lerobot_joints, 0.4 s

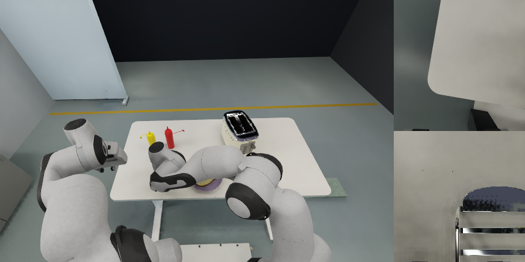R joints 34 30 18 -105 -12 132 40, 409 250 42, -1 -1 -100, 89 -46 0, 37. L joints 20 -26 11 -139 5 113 63, 346 473 251, -1 0 -100, 19 -98 0, 35. Camera -83 61 961, 68 2 -74, 0 -100 -2
{"right_j1.pos": 33.8, "right_j2.pos": 29.9, "right_j3.pos": 18.1, "right_j4.pos": -104.6, "right_j5.pos": -11.7, "right_j6.pos": 132.3, "right_j7.pos": 40.2, "right_grip.pos": 48, "left_j1.pos": 19.9, "left_j2.pos": -25.7, "left_j3.pos": 11.1, "left_j4.pos": -138.7, "left_j5.pos": 5.3, "left_j6.pos": 113.1, "left_j7.pos": 62.6, "left_grip.pos": 46}

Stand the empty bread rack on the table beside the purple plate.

{"right_j1.pos": 33.4, "right_j2.pos": 27.6, "right_j3.pos": 18.6, "right_j4.pos": -104.8, "right_j5.pos": -10.9, "right_j6.pos": 130.5, "right_j7.pos": 39.8, "right_grip.pos": 47, "left_j1.pos": 19.9, "left_j2.pos": -25.7, "left_j3.pos": 11.1, "left_j4.pos": -138.7, "left_j5.pos": 5.3, "left_j6.pos": 113.1, "left_j7.pos": 62.6, "left_grip.pos": 46}
